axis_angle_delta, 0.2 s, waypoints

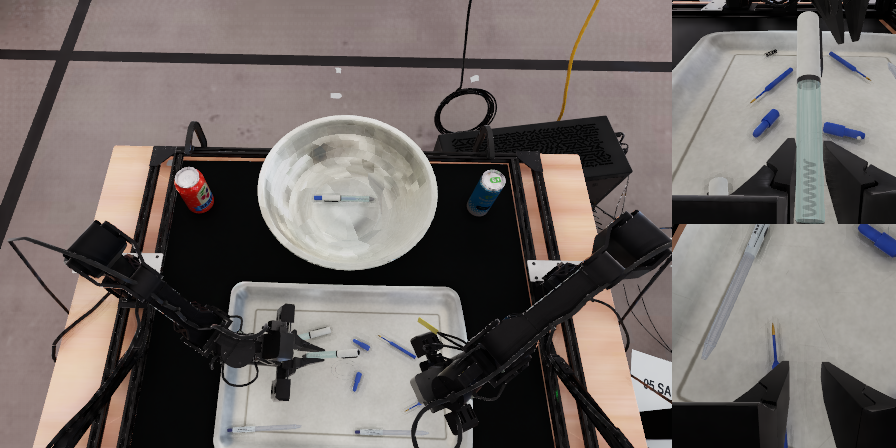R -211 -152 59, -19 44 -88, 92 39 0, 17. L -148 50 73, 0 -94 -34, -100 0 -1, 13. Camera -307 12 1024, 43 1 -90, 2 -100 0

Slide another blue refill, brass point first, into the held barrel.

right position: 0.2 -2.3 -1.0; rotation: 0.76 0.30 0.58 5.2; gripper: 1.7
left gripper: 0.0
